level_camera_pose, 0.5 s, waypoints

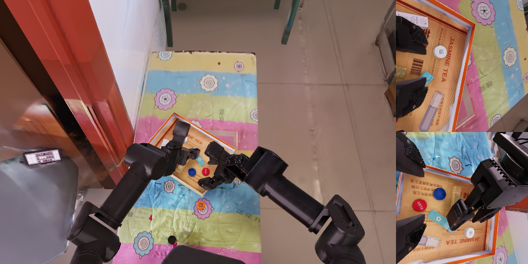R 19 1205 488, -56 79 26, 43 0 90, 68. L -47 1216 594, 22 79 57, 93 1 -36, 43. Camera 1267, 0 88 48, 100 0 0
R505801372444579526543500590068 L488804398522579557593501464043

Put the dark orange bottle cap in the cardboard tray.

R524789361454581535561500579082 L497801363526584547587500451053
